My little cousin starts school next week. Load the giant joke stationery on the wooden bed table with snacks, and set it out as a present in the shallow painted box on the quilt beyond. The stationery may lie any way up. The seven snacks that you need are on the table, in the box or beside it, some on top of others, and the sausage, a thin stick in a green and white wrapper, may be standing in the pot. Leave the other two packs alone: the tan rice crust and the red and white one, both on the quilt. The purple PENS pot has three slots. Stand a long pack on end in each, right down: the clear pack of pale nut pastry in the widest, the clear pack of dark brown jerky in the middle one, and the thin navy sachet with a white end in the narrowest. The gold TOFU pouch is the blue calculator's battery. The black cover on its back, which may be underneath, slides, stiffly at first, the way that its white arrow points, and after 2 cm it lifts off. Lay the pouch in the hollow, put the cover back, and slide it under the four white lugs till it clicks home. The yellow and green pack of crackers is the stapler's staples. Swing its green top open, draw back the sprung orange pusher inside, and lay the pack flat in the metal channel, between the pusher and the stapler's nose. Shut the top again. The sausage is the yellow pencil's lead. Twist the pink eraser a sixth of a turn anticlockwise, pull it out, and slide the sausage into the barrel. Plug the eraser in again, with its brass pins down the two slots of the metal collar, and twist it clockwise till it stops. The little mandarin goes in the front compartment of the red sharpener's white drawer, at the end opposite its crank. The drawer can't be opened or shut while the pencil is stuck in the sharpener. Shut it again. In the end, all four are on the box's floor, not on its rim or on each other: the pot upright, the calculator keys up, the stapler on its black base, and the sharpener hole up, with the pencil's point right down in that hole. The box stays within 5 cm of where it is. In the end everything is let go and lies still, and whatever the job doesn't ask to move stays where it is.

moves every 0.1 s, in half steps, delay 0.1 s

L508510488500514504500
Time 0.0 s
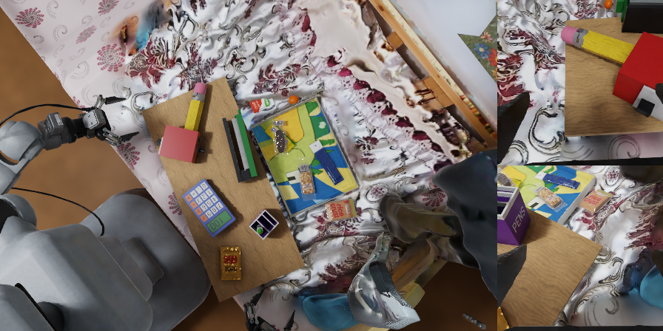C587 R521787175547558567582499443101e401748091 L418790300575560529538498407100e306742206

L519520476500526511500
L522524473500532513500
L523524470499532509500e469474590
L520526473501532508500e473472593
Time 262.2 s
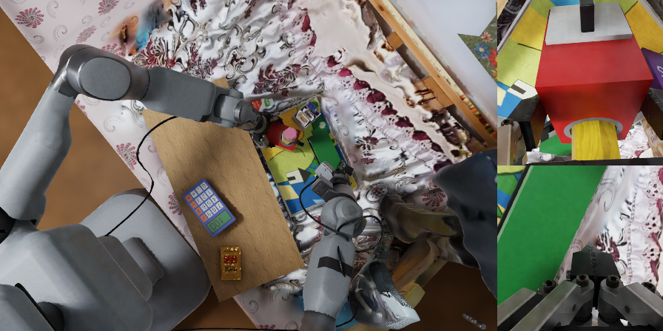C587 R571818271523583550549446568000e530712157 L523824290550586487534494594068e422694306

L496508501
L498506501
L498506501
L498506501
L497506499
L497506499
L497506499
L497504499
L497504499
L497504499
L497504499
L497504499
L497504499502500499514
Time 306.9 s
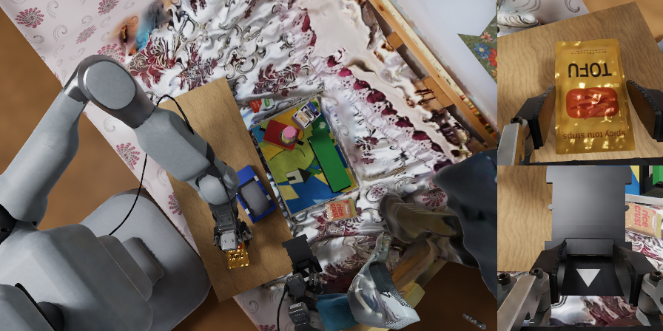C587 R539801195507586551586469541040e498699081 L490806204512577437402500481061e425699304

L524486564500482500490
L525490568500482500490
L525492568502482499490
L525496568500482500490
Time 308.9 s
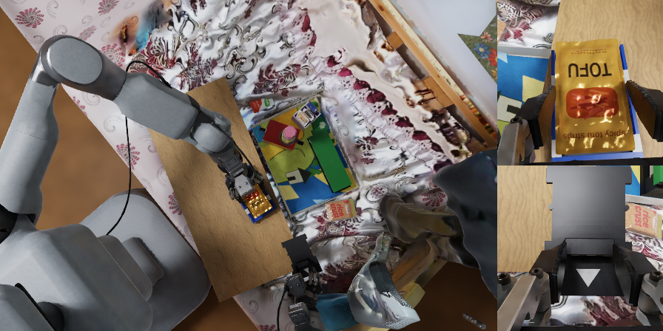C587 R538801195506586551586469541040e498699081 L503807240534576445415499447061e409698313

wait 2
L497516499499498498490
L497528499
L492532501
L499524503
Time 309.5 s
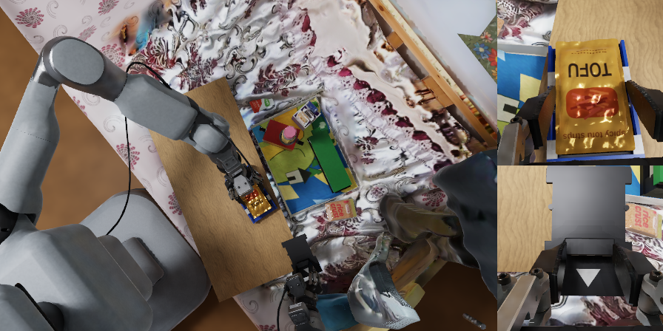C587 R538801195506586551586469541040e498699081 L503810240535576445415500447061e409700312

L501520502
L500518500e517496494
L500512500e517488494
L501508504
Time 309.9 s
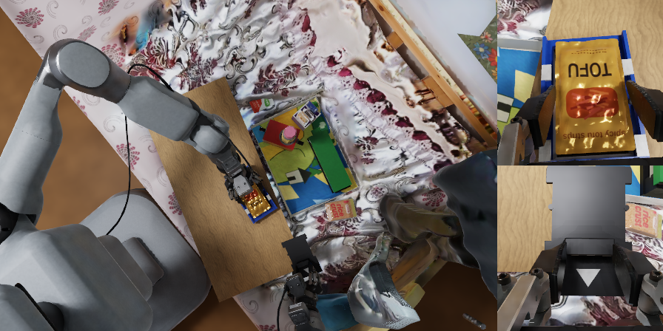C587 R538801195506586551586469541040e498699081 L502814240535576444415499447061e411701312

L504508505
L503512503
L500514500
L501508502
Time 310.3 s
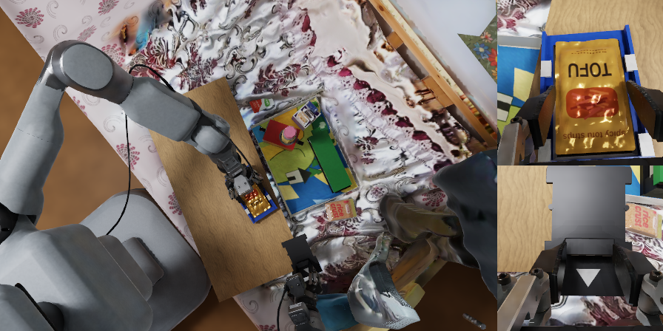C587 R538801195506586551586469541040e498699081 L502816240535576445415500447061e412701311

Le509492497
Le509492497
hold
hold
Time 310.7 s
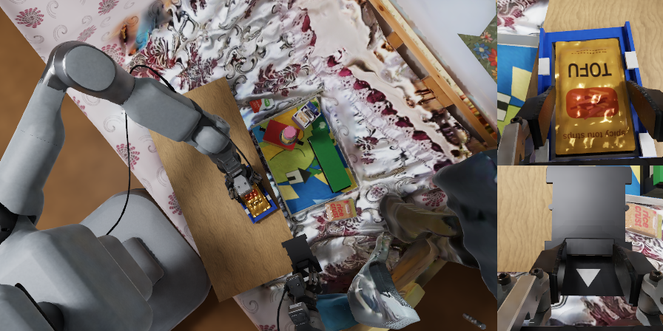C587 R538801195506586551586469541040e498699081 L502817240535576445415500447061e413701311

L503498501500500500514
L503498501500500500507
L500498500500500500505
hold
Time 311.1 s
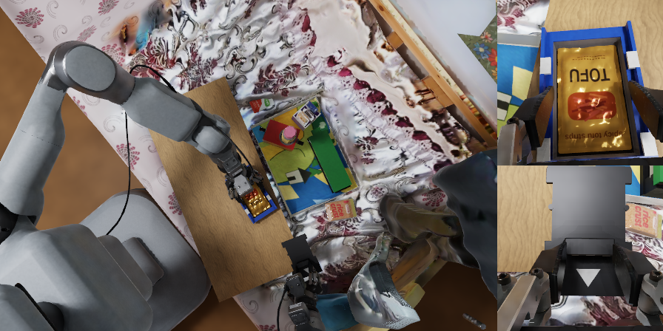C587 R538801195506586551586469541040e498699081 L502817240535576445415500447064e413700311

hold
hold
L500488500
L500478500
L502458499
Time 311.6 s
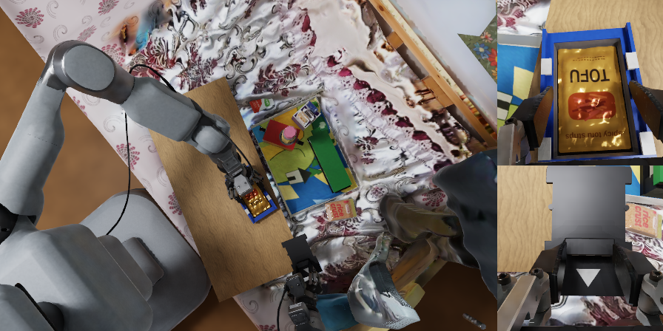C587 R538801195506586551586469541040e498699081 L502816240535576445416500447066e413699311

L501444497
L487458522505500502500
L472482540511500507500
L470496545509500507500
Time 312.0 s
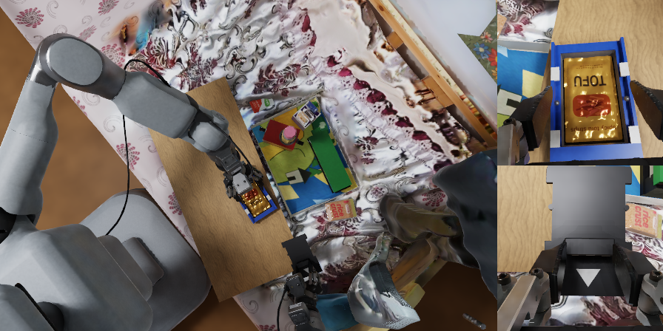C587 R538801195506586551586469541040e498699081 L501808243534578447416500446066e410693312

L474498533507502506500
L479502531508500504500
L483500523506500504500
L485502518
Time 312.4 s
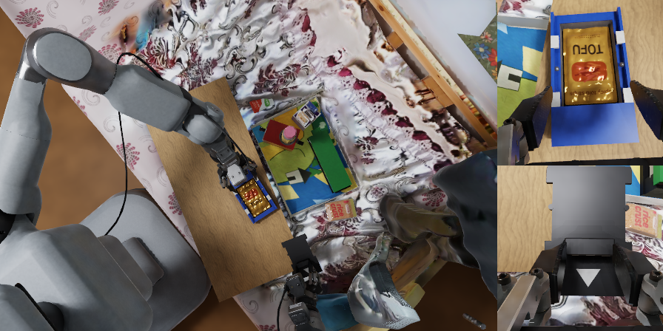C587 R538801195506586551586469541040e498699081 L496807250530582451416499446066e406689313

L489502517503500503500
L490502514
L492500512504500500500
L490502512
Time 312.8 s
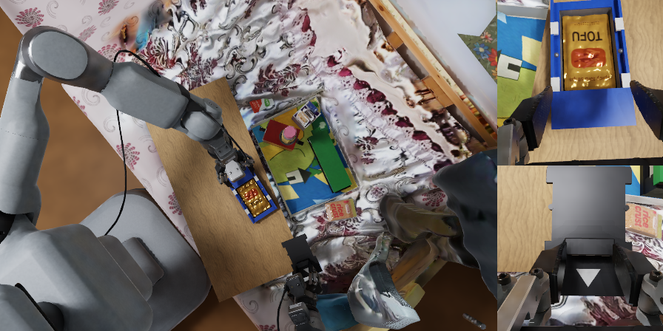C587 R538801195506586551586469541040e498699081 L494807253529583453416499446066e405688313

L491500510503500503500
L493500509
L497500503
hold
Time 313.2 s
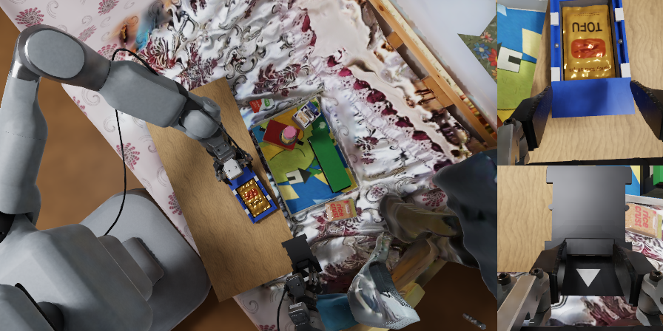C587 R538801195506586551586469541040e498699081 L493807255528584455416499446066e404687313

hold
hold
L500510496500502500534
L505520492500502500534
L507526489501500502524
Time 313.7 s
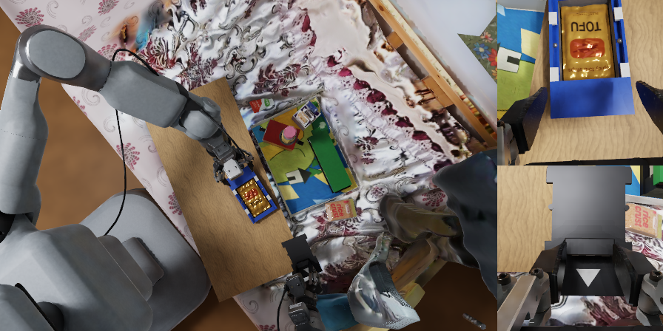C587 R538801195506586551586469541040e498699081 L493808255528584454416499446084e405688313

L508526488500500500508
L511530483
L513534483
L512528485
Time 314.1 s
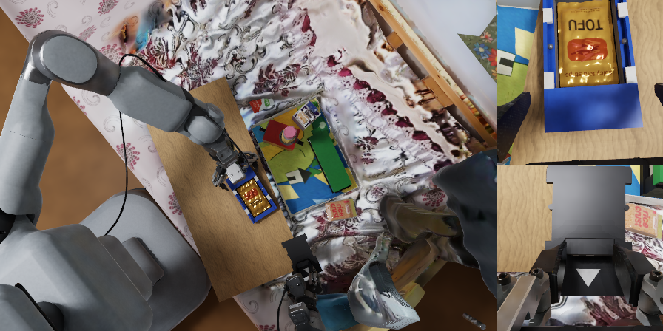C587 R538801195506586551586469541040e498699081 L495814252528584454416499446099e409691312

L509522490
L509520490
L509518490
L507514491
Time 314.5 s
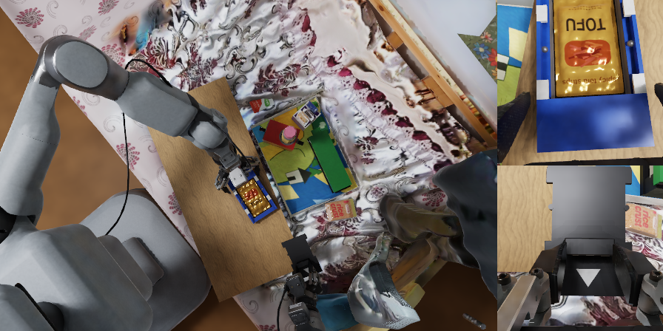C587 R538801195506586551586469541040e498699081 L496819250528585454416499446099e412695311

L506512493
L506512493
L506512493
L508510493
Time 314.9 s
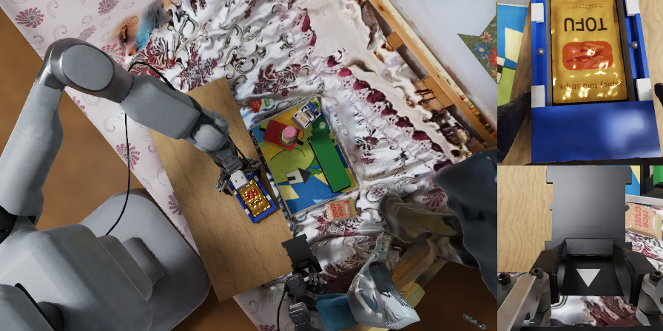C587 R538801195506586551586469541040e498699081 L497821248528585454416498446099e414696311

L507508495
L504504499
hold
hold
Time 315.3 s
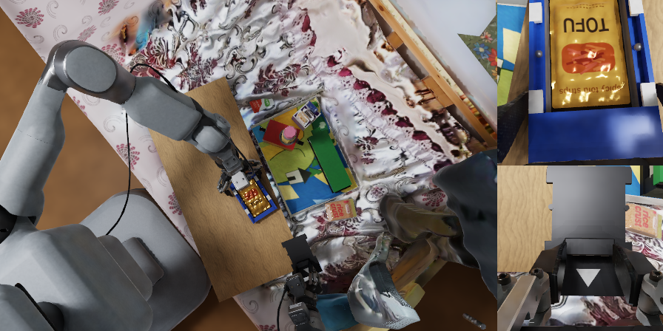C587 R538801195506586551586469541040e498699081 L497822248528584454415498447099e415698310

hold
L503500501500500500460
L502500499500500500460
L502500499500500500460
L502498499500500500460
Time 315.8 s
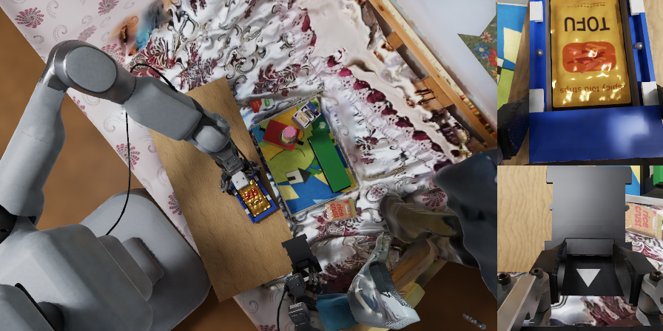C587 R538801195506586551586469541040e498699081 L497823248528585454416499446088e415698310

L501498497500500500460
L501500497500500500460
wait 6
R480492522495498504490
R462486546493494509490
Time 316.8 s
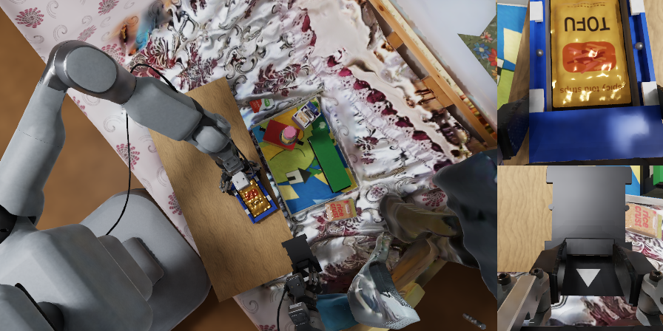C587 R538801195506586550586470541040e499699082 L498823248528585454416499447088e415698310

R459478556497492510490
R463488550495494508490
R460496553493494509490
R460494553496494508490
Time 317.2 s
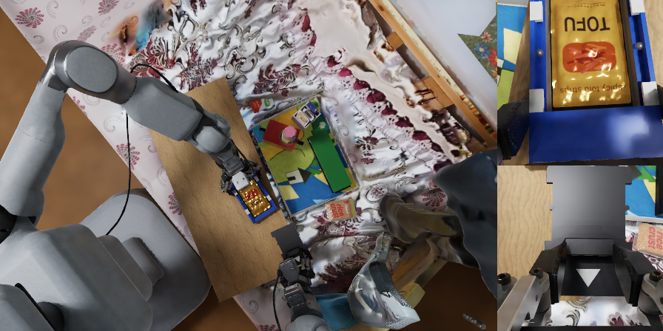C587 R530799205498589546586479545040e506700089 L498823248528585454416499447088e415698310

R462500548496494508490
R459506551495494508490
R462506548495494508490
R463512545495496508490e533520550
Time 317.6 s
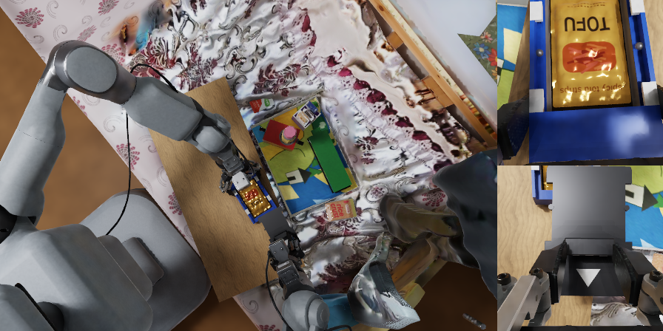C587 R521799216490590543585486550040e515700099 L498823248528585454416499446088e415698310

R463518545495496508490e532524552
R461518544495496508490
R479510525496498506490
R486510520498498505490
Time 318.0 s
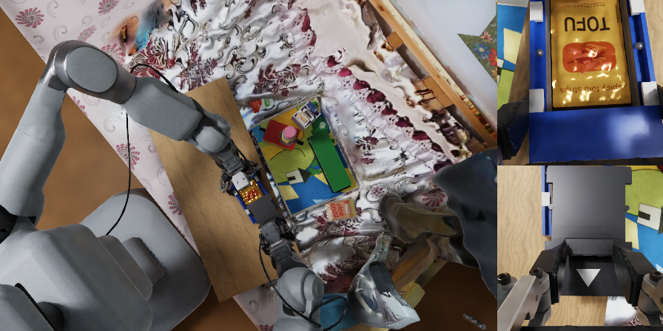C587 R514802225484591539585492553040e521704109 L498823248528585454416499446088e415698310

R488514519498498505490
R484514519497498503490
R488512513497498503490
R490510512
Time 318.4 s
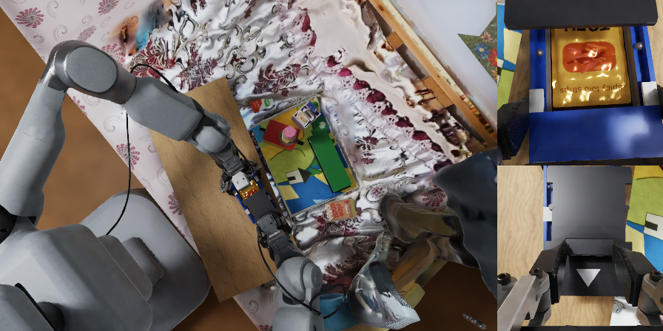C587 R511804229481591537584496554040e523705114 L498823248528585454416499446088e415698310

R493508509499500503490
R492508507497500503490e509488520
R493508509e510486522
R496506508498498501490
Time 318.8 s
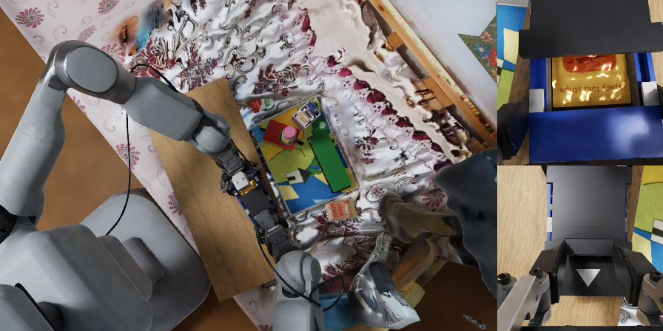C587 R509806231478591536584498555040e525705118 L498823248528585454416499446088e415698310

R496506506
R498504505
hold
hold
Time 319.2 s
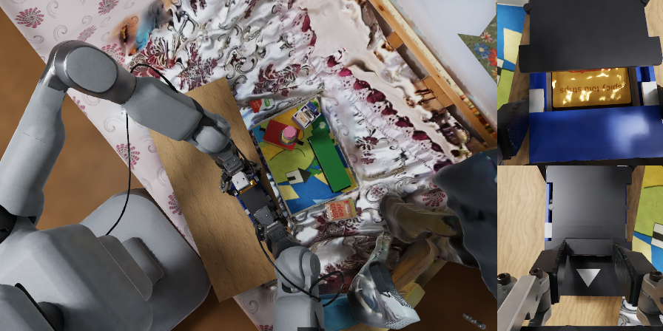C587 R508806232478591536583499555040e526704120 L498823248528585454416499446088e415698310

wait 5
R502512499506500493490
R502522499512498485490
R495524491508498488490
R489518493
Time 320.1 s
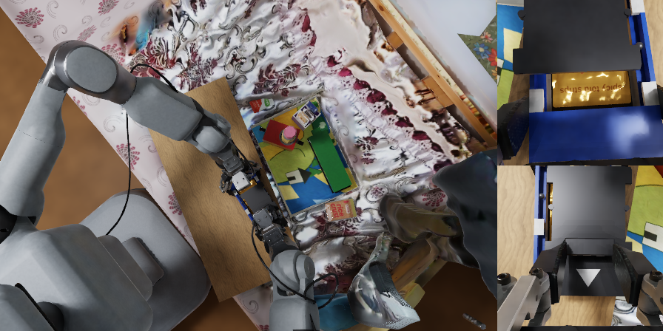C587 R509809233484590540583490555040e525705119 L498823248528585454416499446088e415698310

R494514496
R497512497
R496510495497500503490
R494508496496500508490e507488514
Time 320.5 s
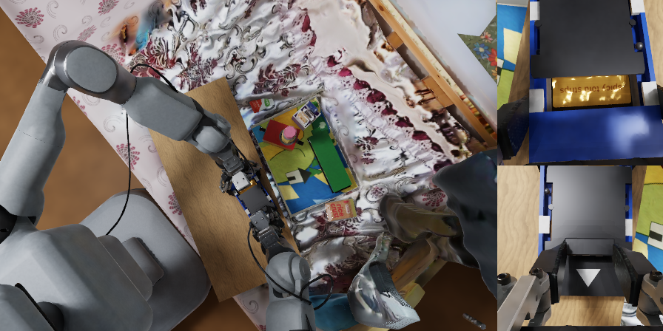C587 R508812232484590540583490555040e525706119 L498823248528585454416499446088e415698310

R497510499493500511490e511486524
R501512497490500512490
R501508497495500508490
R501504497
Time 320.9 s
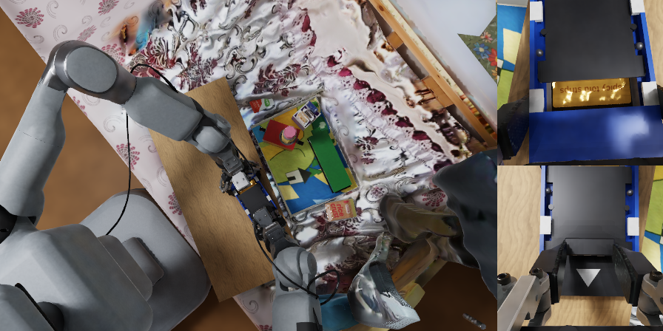C587 R508813232478590537583498555040e527705122 L498823248528585454415499447088e415698310

R501504497
R500502496
R500502496
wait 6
R497502503
R493502511
R491502516
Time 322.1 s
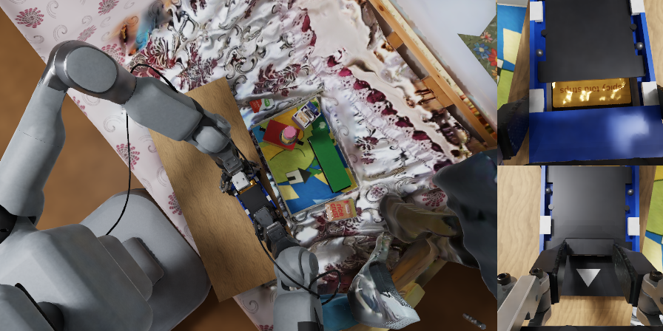C587 R507814232477590536583499555040e527705123 L498823248528585454415499447088e415698310

R489502517
R493500511
R493500511e507488519
R492500514e508486523
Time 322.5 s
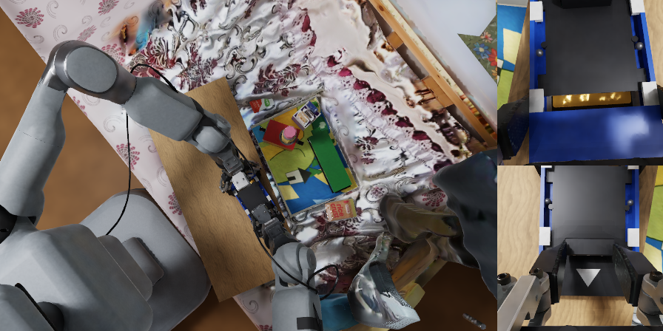C587 R506814234477590536583499555040e527705125 L498823248528585454416499447088e415698310

R493500511
R492500514
R492500514
R492500514
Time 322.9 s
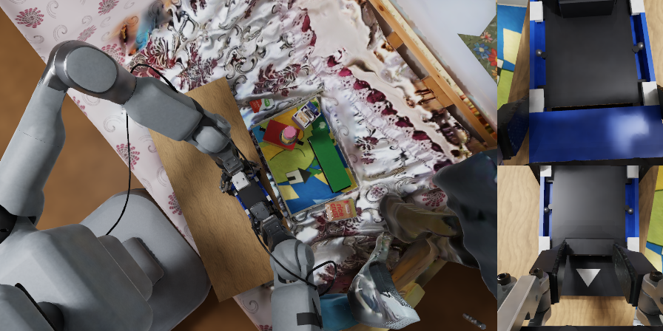C587 R505814236477590536583499555040e528703128 L498823248528585454416499447088e415698310

R496500508
R496500508e503492514
R496500508e502492512
R496500508
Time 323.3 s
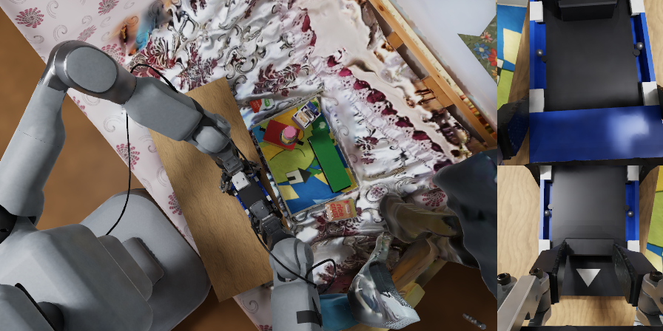C587 R505814236477590536583499555040e529703129 L498823248528585454416499447088e415698310

R496500508
R496500508
R496500508
R496500508
R496500508
R496500508
R496500508
R496500508
R496500508
R496498508500498500516
R496498508500498500516
R496498508500500500513
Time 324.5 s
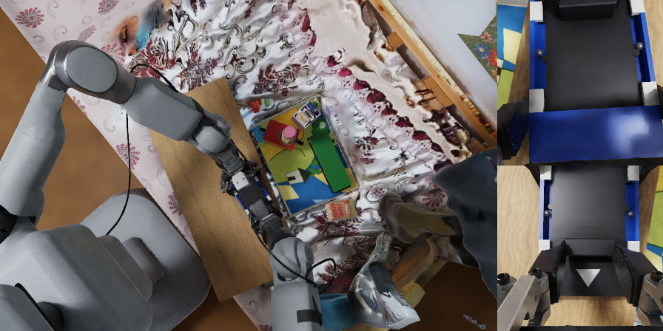C587 R505814236477591535583500556045e529702129 L498823248528585454416499446088e415698310

R500496506502500499505
R498496507
R498496507
R498496505
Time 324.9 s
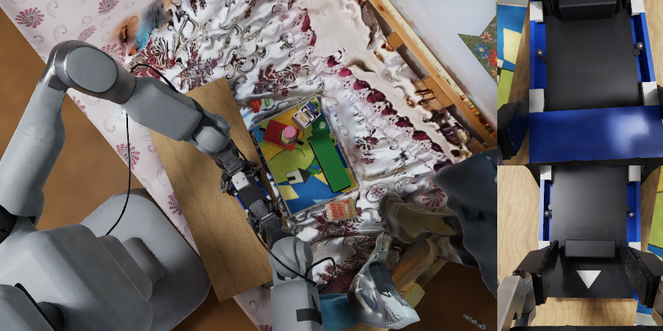C587 R504814237477591535583499556055e529702129 L498823248528585454416499446088e415698310

R498496505
R498496505
R500496506
R500496506
R500496504
R500496504
R500496504
R500496504
R507468495501502502540
R513442484503502501540
R519440487504502500535
R507446495507512508517
